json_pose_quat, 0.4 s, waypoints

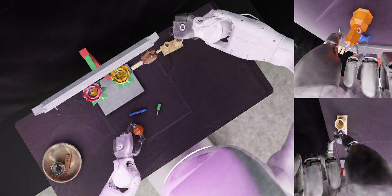R 575 -301 195, 25 -34 -91, -83 -56 -2, 11, tips -46 -84 192, -44 -103 192, -27 -77 97, -7 -80 91, 11 -88 81. L 339 102 80, 7 -51 -86, 99 10 2, 40, tips -52 70 195, -50 119 195, -27 77 97, -6 80 92, 12 87 83. Camera 379 24 1045, 6 -5 -100, -58 -81 0
{"right": {"position": [0.575, -0.301, 0.195], "rotation": [0.092, 0.861, -0.460, 0.195], "gripper": 0.011, "thumb": [-0.046, -0.084, 0.192], "index": [-0.044, -0.103, 0.192], "middle": [-0.027, -0.077, 0.097], "ring": [-0.007, -0.080, 0.091], "little": [0.011, -0.088, 0.081]}, "left": {"position": [0.339, 0.102, 0.080], "rotation": [0.203, 0.648, 0.714, -0.169], "gripper": 0.040, "thumb": [-0.052, 0.070, 0.195], "index": [-0.050, 0.119, 0.195], "middle": [-0.027, 0.077, 0.097], "ring": [-0.006, 0.080, 0.092], "little": [0.012, 0.087, 0.083]}}

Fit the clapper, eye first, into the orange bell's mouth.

{"right": {"position": [0.546, -0.256, 0.192], "rotation": [-0.025, 0.817, -0.575, 0.041], "gripper": 0.000}, "left": {"position": [0.346, 0.106, 0.141], "rotation": [0.261, 0.725, 0.625, -0.121], "gripper": 0.033, "thumb": [-0.050, 0.074, 0.194], "index": [-0.050, 0.118, 0.195]}}
